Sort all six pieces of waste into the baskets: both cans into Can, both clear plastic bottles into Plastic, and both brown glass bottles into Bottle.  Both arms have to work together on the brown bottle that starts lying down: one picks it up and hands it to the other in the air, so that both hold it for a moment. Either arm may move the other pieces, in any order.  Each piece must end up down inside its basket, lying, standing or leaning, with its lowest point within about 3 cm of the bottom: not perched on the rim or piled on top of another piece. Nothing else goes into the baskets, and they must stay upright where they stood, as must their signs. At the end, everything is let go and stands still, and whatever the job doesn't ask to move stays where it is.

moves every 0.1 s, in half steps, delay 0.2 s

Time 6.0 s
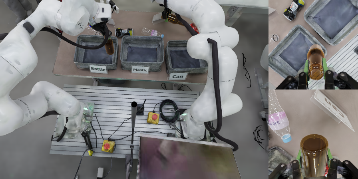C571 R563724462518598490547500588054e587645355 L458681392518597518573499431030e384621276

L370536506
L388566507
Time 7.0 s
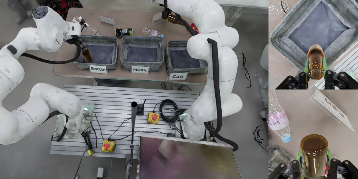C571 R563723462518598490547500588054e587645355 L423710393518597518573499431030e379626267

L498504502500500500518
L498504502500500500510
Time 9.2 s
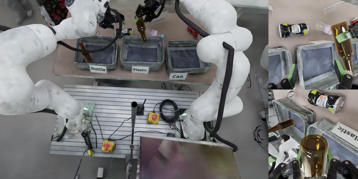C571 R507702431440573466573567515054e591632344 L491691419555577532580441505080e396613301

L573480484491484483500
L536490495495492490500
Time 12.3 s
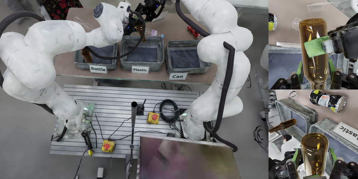C571 R508700432440572466573567515078e592632344 L515701422560573534573433515054e411614317

R561428533 L469502484498498502490
R563428535 L439502469
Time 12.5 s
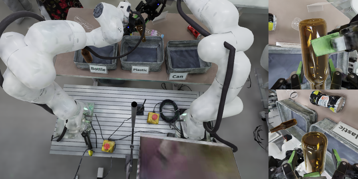C571 R512695434440572466572567515081e593632345 L515701422560573534573433515054e411614316

R540486527514488493493 L392508456487488511490
R517540519529478488494 L370512456477480520490
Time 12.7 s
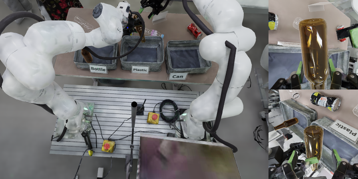C571 R519687437440572466572567515081e595633346 L509701420559574534573434517054e408614313

R501588516543464479495 L359524467470470532490
R514596523550454474500 L364524474469464536490
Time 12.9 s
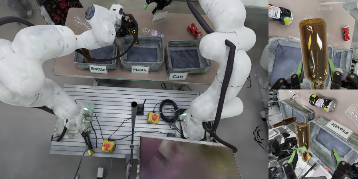C571 R521693440449580470573559534074e594634347 L492703414549582530576443532054e401613303

R526594526548448470500 L368532482471456542490
R524596524544446471500 L365532486473452546490
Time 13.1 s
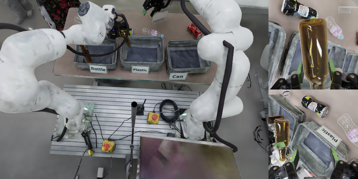C571 R523702443462590478570543557074e591634346 L478707412533591525577459549054e400614297

R520598525540446467500 L373550490477452546490
R522598526537444465500 L383564491481454544490
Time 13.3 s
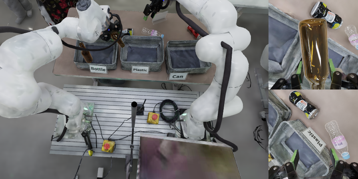C571 R525710444473595484562530572074e589634345 L467710411518596521574473562054e401614296

R520580523526452468500 L407596495489464537490
R515560517518464475500 L430612497494472529490
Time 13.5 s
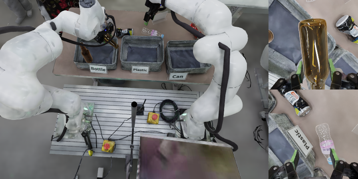C571 R528722447491599494545509589074e586635345 L452719409495599514563492578054e405614298

R511526513509482487500 L460614499499484516490
R504508506504496498500 L478604504501492510490
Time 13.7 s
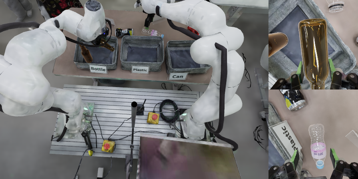C571 R529727449499600498536502593074e584635346 L446728408487598511557498582054e407614302

R502498502 L492570505
L498542502
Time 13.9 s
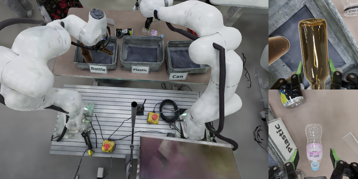C571 R529728449500600500534500594074e584636346 L444739408483598510554500584054e409614309

L498514502502500500515
L498508498502500500515
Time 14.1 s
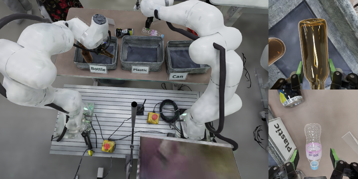C571 R529728450500600500534500594074e584636346 L444744409483598510554501584054e409614313

L496506498500500500515
L498504498500500500509
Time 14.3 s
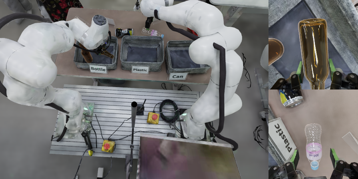C571 R529728449500600500534500594074e584636346 L444744409483598511554500584060e409614314

hold
hold
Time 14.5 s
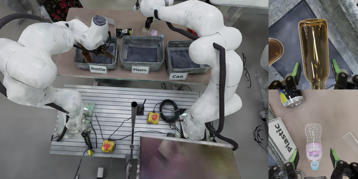C571 R529728449500600500534500594074e584636346 L444745409483598511554500584069e409614314

hold
R502528498 L498476500
R502554498 L498450502
R500580502 L487412519
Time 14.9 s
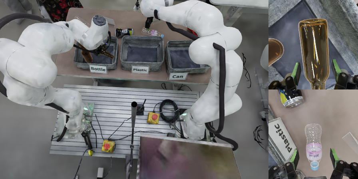C571 R529731449500600500534500594074e584636346 L444742409483598511554500584069e409614312

R500582504 L480398532500502502500
R500556502 L467420565498504500500
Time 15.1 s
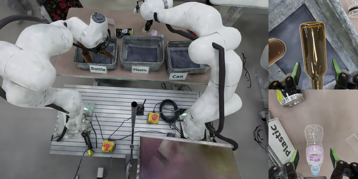C571 R529738449499600499534501594074e583638347 L443735410483598512554499584069e409614308

R500532502 L458448583498506500500
R500510502500500498460 L450484602498506500518
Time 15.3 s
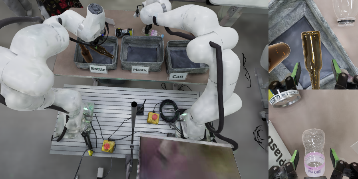C571 R529745449499600499534501594074e583639349 L440725416482598512555499583069e408613308

R502508502500500498460 L450498606498506500518
R500506502500500498460 L454508604498506500515
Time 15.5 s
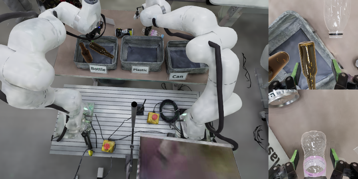C571 R529747449500600499534501594067e582640350 L433723430483598512557500582076e407614316

R500500502502500500460 L450510606500506500506
R500500502502500500460 L460510585
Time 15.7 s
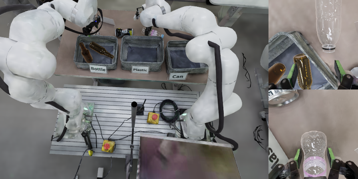C571 R529747449500600499534501594050e582640350 L428724441484598512559500581087e406616325

R502500500500500500460 L473506564
R502476500500500498460 L488498529
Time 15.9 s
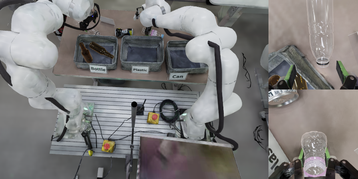C571 R529747449499600500534500594046e582640350 L424725448484598512560500580087e406617331

R500450500500500498460 L496496506
R500402500 L500498496
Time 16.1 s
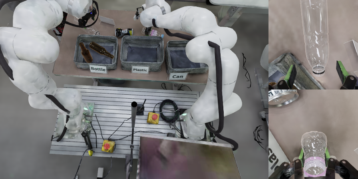C571 R530746449500600500534500594046e583640349 L423725452484598512560500580087e406618334

R500376498
R500384498
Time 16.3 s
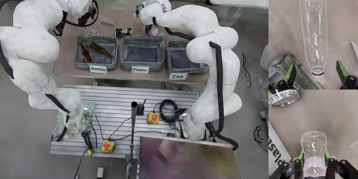C571 R530737449501600500534499594046e583637347 L423725452484598512560500580087e406618334

R498408498
R498462500
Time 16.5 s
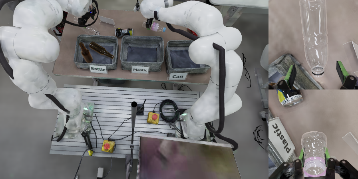C571 R530722449501600501534499594046e584635345 L423725452484598512560500580087e406618334

R498492500
R498506500
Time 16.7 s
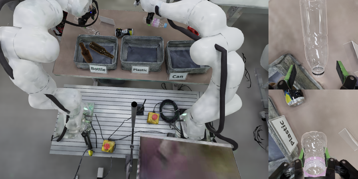C571 R530717449501600500534500594046e584634344 L423725452484598512560500580087e406618334

hold
hold
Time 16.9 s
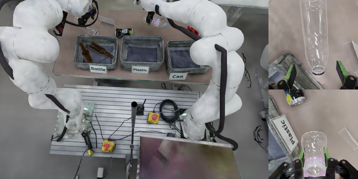C571 R530718449501600500534500594046e584634344 L423725452484598512560500580087e406618334

hold
hold
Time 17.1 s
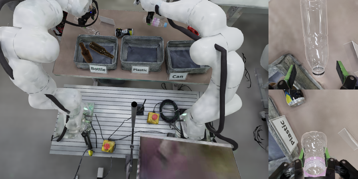C571 R529718449501600500534500594046e584634344 L423725452484598512560500580087e406618334

hold
R487486481502496502490 L498530506500504500500
R475474464506492502490 L497560510
R449474432514482499490 L493590519
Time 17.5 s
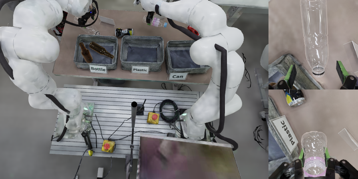C571 R529717449500600500533500595046e584633342 L422726451483598512561500579087e406619335

R435488411520474498490 L487594519
R424506401524472496490 L491564515
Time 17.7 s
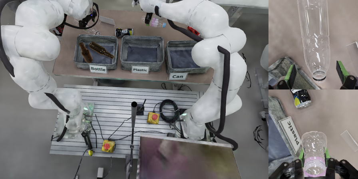C571 R521713439499600506524494597046e585628335 L421738453484598512561500579087e405621341

R433510407524474496490 L495538508
R440536420522476496490 L498512506500502500460
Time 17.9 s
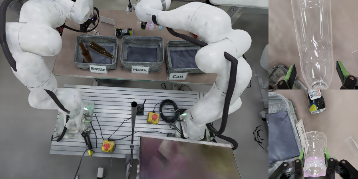C571 R513713429499599514513486598046e585623327 L420745454484598512561500579087e405623344

R442560426520478496490 L498508504500502500460
R460594449514484497490 L500506504500500500460
